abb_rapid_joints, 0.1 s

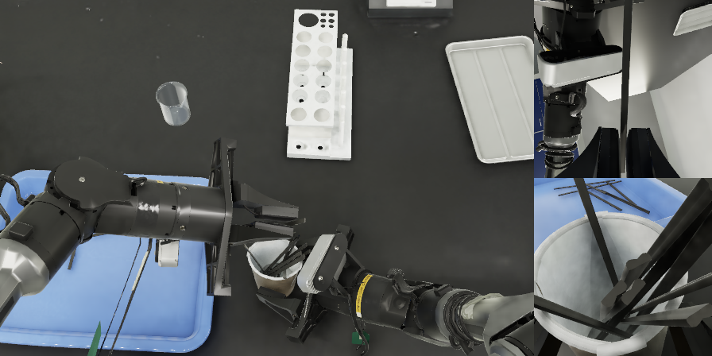R joints 31 119 -43 -44 -51 18, 311 22 44, 37 83 -41, 91 -41 -2, 54. L joints -17 93 -64 -70 58 -63, 299 14 230, 13 -87 -48, 96 0 27, 3. Camera 5 -3 862, 48 5 -87, 4 -100 -4
T_ROB_R: MoveAbsJ [30.7,118.6,-42.6,-43.8,-50.6,18.1], vmax, fine, tool0;
T_ROB_R: g_MoveTo 54.4;
T_ROB_L: MoveAbsJ [-17.1,93.0,-63.9,-69.7,58.3,-63.4], vmax, fine, tool0;
T_ROB_L: g_MoveTo 2.8;

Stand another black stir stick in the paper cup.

T_ROB_R: g_MoveTo 53.6;
T_ROB_L: MoveAbsJ [-18.3,99.3,-64.7,-81.1,59.6,-66.6], vmax, fine, tool0;
T_ROB_L: g_MoveTo 0.7;
